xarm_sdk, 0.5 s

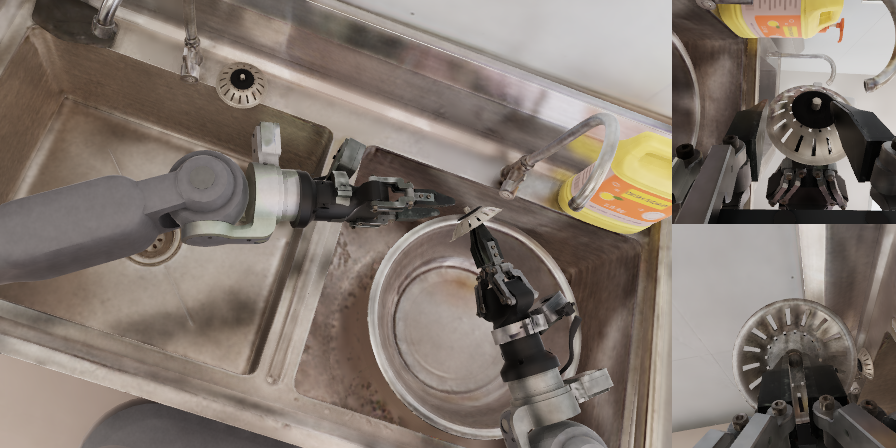R 446 -189 177, 83 56 -2, -5 4 -100, 11. L 458 -137 168, 34 -93 -12, 5 -11 99, 42. Camera 139 49 863, 34 -9 -94, 29 -94 19
right.set_servo_cartesian([446.2, -188.6, 177.3, -91.3, 3.6, -56.1])
right.set_gripper_position(103)
left.set_servo_cartesian([458.0, -137.1, 167.6, 96.8, 0.9, 20.2])
left.set_gripper_position(405)

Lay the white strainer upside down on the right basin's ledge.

right.set_servo_cartesian([446.1, -188.6, 177.3, -91.3, 3.6, -56.1])
right.set_gripper_position(0)
left.set_servo_cartesian([463.3, -144.2, 177.5, 90.0, 0.2, 19.6])
left.set_gripper_position(407)
